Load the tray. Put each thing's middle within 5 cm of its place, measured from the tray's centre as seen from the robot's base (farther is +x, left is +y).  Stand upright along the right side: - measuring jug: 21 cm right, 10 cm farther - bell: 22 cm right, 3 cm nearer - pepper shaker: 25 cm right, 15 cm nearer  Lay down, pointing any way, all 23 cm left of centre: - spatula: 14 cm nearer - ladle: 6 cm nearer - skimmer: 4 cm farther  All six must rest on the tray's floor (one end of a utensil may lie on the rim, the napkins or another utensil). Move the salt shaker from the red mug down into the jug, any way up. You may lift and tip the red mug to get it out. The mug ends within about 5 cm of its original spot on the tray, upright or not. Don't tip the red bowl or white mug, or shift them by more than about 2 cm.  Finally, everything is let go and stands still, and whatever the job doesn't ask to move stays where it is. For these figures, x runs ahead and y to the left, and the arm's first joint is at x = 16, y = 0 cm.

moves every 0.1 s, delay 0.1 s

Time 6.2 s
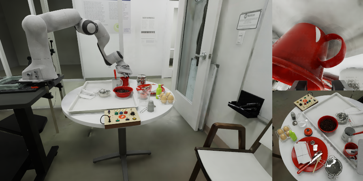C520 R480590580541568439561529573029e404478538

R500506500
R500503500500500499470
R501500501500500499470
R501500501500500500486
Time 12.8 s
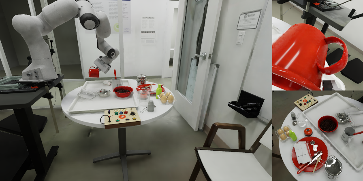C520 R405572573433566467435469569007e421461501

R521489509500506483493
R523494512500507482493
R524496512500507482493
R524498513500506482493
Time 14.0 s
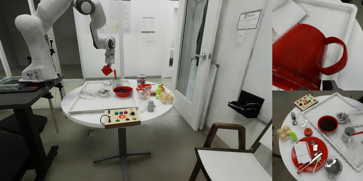C520 R437569587493598480456515588007e410443511

R527507511500506481493
R527508509500506481493
R527508508500507482493
R528511506500507482493
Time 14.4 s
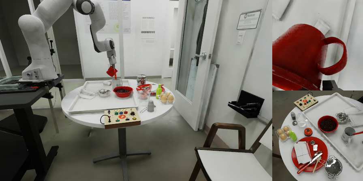C520 R448571591517596479471525592007e406444519

R527512505500507482493
R527513503500506481493
R527512502500506481493
R526513499500506481493
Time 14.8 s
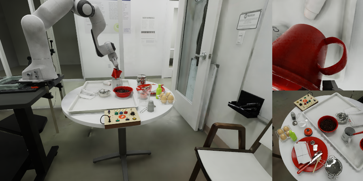C520 R459576591539589476490531595007e404449527

R525514497500507482493
R523515496500507482493
R520514496500505483493
R513509498500503488493
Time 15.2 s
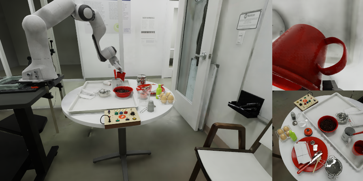C520 R468582589558576470508531595007e401456534

R507509500500502493493
R506509501500501495493
R505512500500501495493
R504510501500501496493
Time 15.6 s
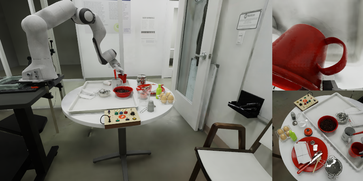C520 R471587588564570468515529594007e400461538

R504504502499500497493
R503504502
R501506501
R501508502
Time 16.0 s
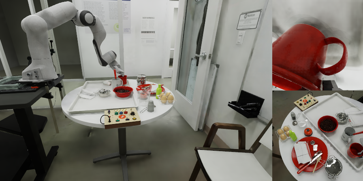C520 R472589587565568467516530594007e400464539

R502506503
R502503503500499499520
R502500502500500499520
R501499502500500499518
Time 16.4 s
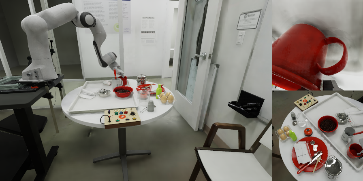C520 R472592587566568467516530594018e400466540

hold
hold
hold
hold
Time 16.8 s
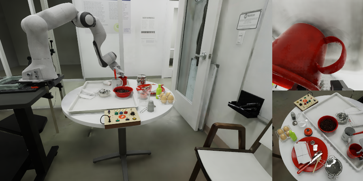C520 R472591588566568467517529594027e400466540

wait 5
R501486500
R501472499501501500500
R506466495505509501500
R511471491508515501500
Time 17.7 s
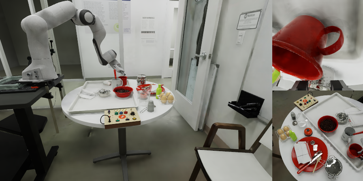C520 R473584588566568467520527594027e400462539

R519482486508517501511
R521486485508516501511
R522489482508516501507
R522491481508517501500
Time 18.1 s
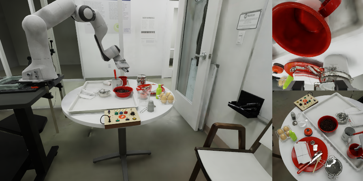C520 R481576582556573460543516589037e403457533

R520494478508517501500
R519496478508516501500
R518498477508516500500
R517499476509516500500
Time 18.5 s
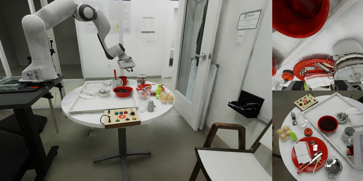C520 R490574572545578456564506576037e407456527

R515501475509516501500
R514503474509516501500
R514503473508516501500
R512504473508516501500
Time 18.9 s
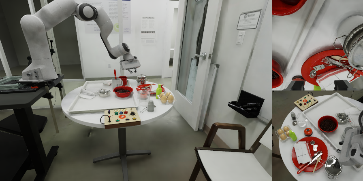C520 R497574560534583456582497558037e411456521

R511505473509516500500
R510505473509516500500
R508506472509516501500
R508506472509516501500
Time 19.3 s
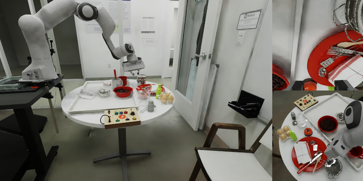C520 R502576548523589460593491535037e415457514

R508506472509516500500
R507506471509516500500
R506506472509516500500
R506506472509516501500
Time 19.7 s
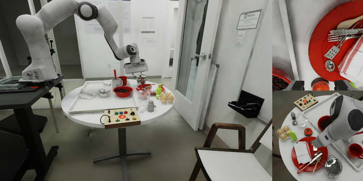C520 R505579535514593467599488509037e418458506

R506507472509516501500
R506507472509516500500
R506506472509516500500
R505506472509516500500
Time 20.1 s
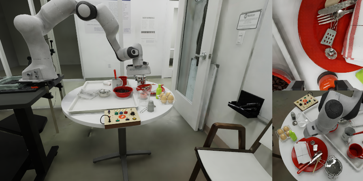C520 R508582522506597476598489482037e421459497

R506505472509516500500
R506506472509516500500
R506505475508515500500
R507503479507512500500
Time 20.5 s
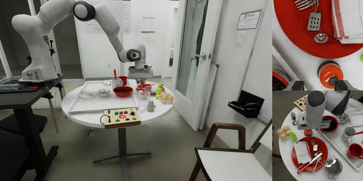C520 R511584510502599487590493457037e422460488

R506502485506510500500
R503501493504505500500
R503501494503504500500
R503500494503505500500
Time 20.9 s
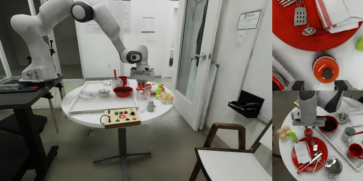C520 R512585504500600494584496446037e423462482

R504500491503505500500
R503500492502504500500
R503501495502503500500
R503500495502503500500
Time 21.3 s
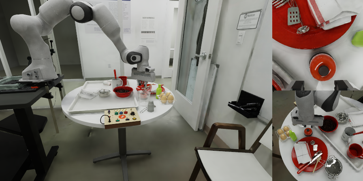C520 R514586500500600497580498440037e423463480

R503500494503504500500
R502500494502503500500
R501500498
hold
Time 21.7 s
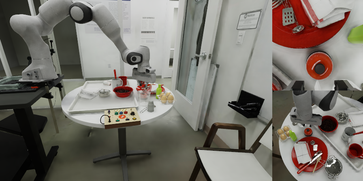C520 R515586498500600499577500436037e423463478

hold
hold
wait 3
R502511500
R502521499
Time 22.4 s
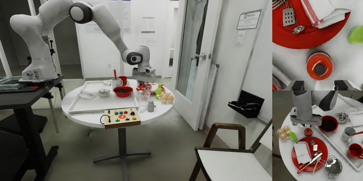C520 R515586498500600500577500436037e424464478

R503522499
R503516500
R503509500
R501511500
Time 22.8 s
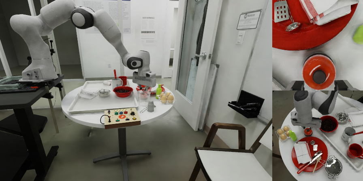C520 R515594498500600500577500436037e425471479

R501511500
R502508500
R502504500
R501505500
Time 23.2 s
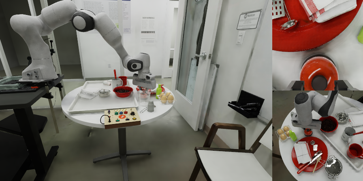C520 R515598498500600500577500436037e425474479

R500506500
R500508500
R501505500
R502501500500500500463
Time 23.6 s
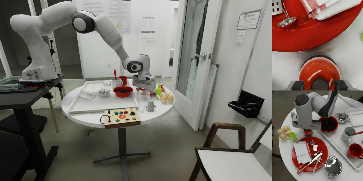C520 R515600498500600500577500436037e425476479

R501499500500500500463
R500500500500500500479
R500500500500500500479
R500500500500500500479
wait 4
R500485500500499500490
R500470500500497500490
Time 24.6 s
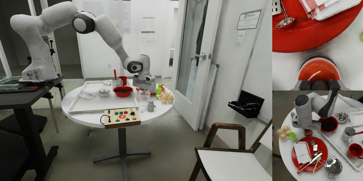C520 R516600498500600500577500437022e425475479

R498460500500495500490
R496463500500494501490
R495468500501493501490
R495467500501493500490
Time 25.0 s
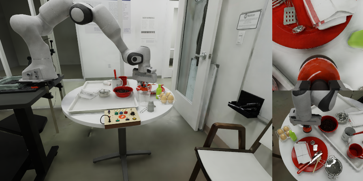C520 R516585498500600500582500443022e423463478

R494465499500494500490
R492466499500494501490
R491467500500493501490
R490467499500493500490
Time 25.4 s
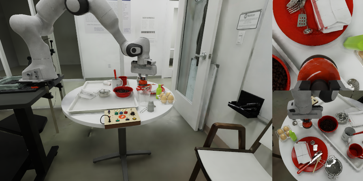C520 R514570498500600500587500451022e419451476

R484468498500493500490
R480470498500493500490
R474479494500494500490
R470486492500494500490
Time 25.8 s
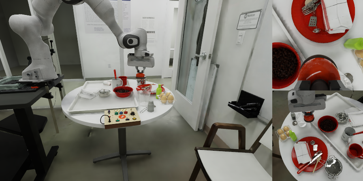C520 R508557497500600500592500461022e413440474

R466499490500493500490
R467506489500493500490
R469512488501493500490
R471514487501493499490
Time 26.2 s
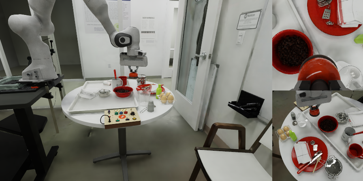C520 R495557493499600500595500470022e408431471

R471514487500493499490
R471515487499494500490
R473515486500494500490
R474515485500493499490
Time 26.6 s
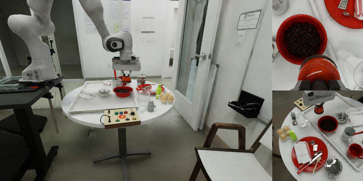C520 R483564487499600500598501480022e405430468

R473516484500493499490
R473516485500493500490
R475516485500493500490
R475516484500493499490
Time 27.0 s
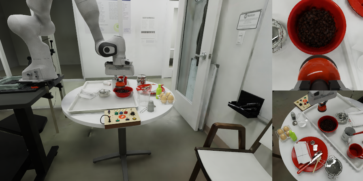C520 R471571480499600500599501490022e405430465

R474517485500493499490
R474517485501493500490
R475516484500494500490
R475517484500494499490
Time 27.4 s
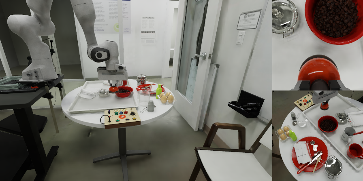C520 R460578473499600500600501500022e405431462

R474517486500493499490
R474518488501493500490
R476519488500493500490
R479518490500494499490
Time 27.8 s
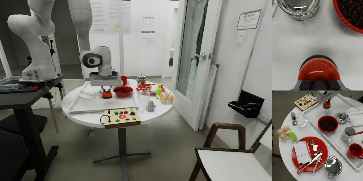C520 R449585467499600500600501510022e407435461

R486513495500496499490
R491512499500497500490
R494513498
R495514499500498500490
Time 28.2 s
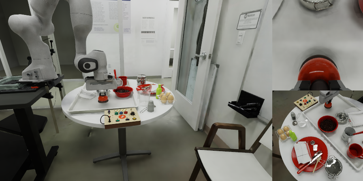C520 R444591464500600500599500515022e411439463

R497512500501498500490
R498507500
R498505499500499500490
R498506500
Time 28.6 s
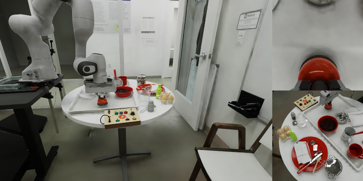C520 R442595463500600500599500517022e414443464

R500507502
R500508502
R500507501
R500505501501500499516
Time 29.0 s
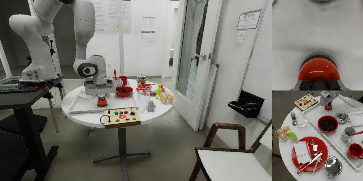C520 R442597463500600499598501518022e415445465

R500502502501500499516
R499501501500500500516
hold
hold
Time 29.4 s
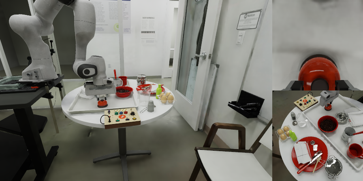C520 R442598463500600500598500518038e416446465

hold
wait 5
R503487500
R505474500500499500500
R515471498500497500493
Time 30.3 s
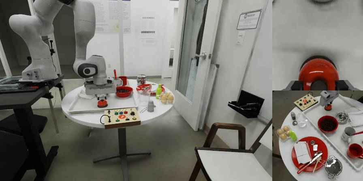C520 R443596464500600500598500518038e414445464

R523481497501496499493
R530492499501496499500
R531494499501497500500
R532493500500497500500
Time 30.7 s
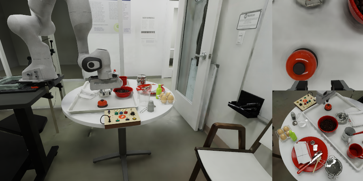C520 R453588463502600500597498523028e408438457

R532494499501497499500
R531495499501496499500
R531495500501496500500
R532494499500497500500
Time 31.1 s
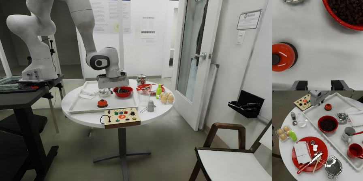C520 R467585463503600501596497528028e407440452

R532495500500497500500
R531496500501496499500
R532495499501496499500
R532495498501497500500
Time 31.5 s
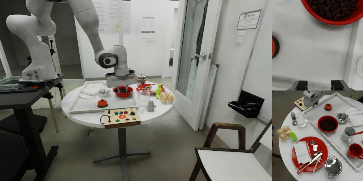C520 R480582463504600501594496533028e409443450

R532495500501497500500
R533495501501496500500
R531495500500496499500
R529496499500497499500
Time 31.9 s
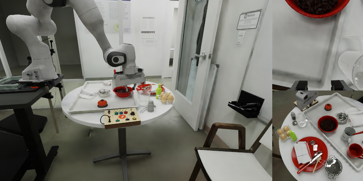C520 R494580463505600502592495538028e411448449

R524497500501498500500
R520498500501498500500
R512498499
R509499500
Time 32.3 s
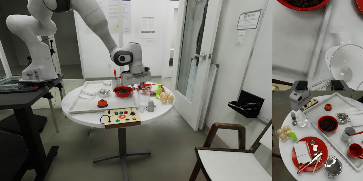C520 R503579462506600502591494541028e413452449

R509499501500498500500
R511498500
R509499500
R507499500
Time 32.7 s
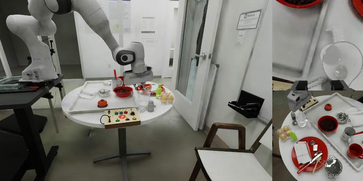C520 R507578463506600502590493542028e414454450

R508499500501499500500
R508499500
R507500500
R503500500
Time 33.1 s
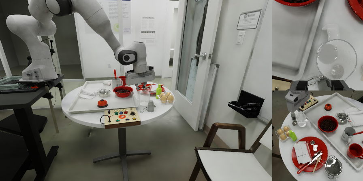C520 R509578463506600503590493543028e414456450

hold
hold
hold
R497511504500494500500
R495521508500490500500
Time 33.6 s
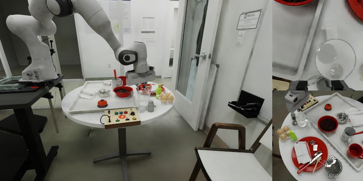C520 R510578463506600503589493545028e415457450

R496522509500493500500
R500516504500496499500
R501511501500497499500
R499513501
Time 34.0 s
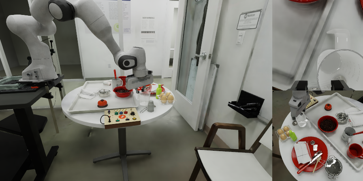C520 R508586466506600504585493553028e416461450

R499513501500498500500
R501508501
R502504501
R501505500
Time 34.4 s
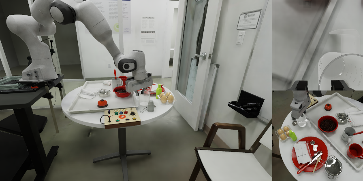C520 R508590467505600504584493555028e417464450

R500507499
R501509500
R501508500
R501504500499499499471
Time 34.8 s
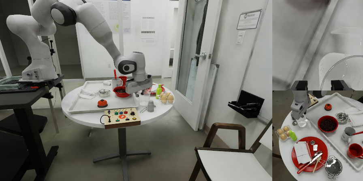C520 R507593467505600504584493554028e418466451

R501501499499499499471
R501500500500500499486
hold
hold
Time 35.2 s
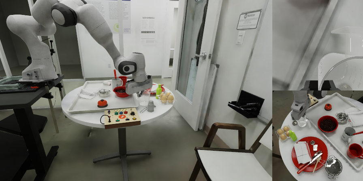C520 R508593467506600504583493555003e418467451

hold
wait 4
R500486500
R500472500
R497463499500498501497
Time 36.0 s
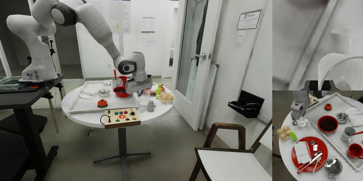C520 R508590466507600504583492555003e417465451

R493466498500497501497
R484477494500495501497
R476483490500493501497
R470488489501493500497
